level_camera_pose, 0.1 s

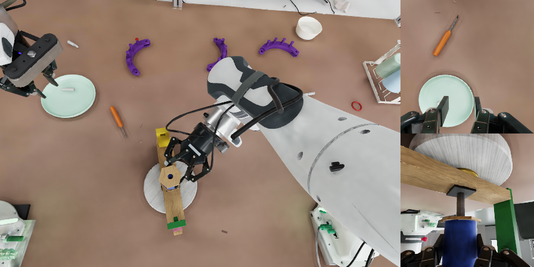R -20 575 107, -60 43 -67, 75 0 -66, 48. L -359 500 325, 0 100 0, -43 0 -90, 41. Camera 706, 10 92 39, 99 -10 0
R495644277440543433575500434048 L410625331500600500457500410041

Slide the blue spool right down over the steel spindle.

R495650277441544433575501434008
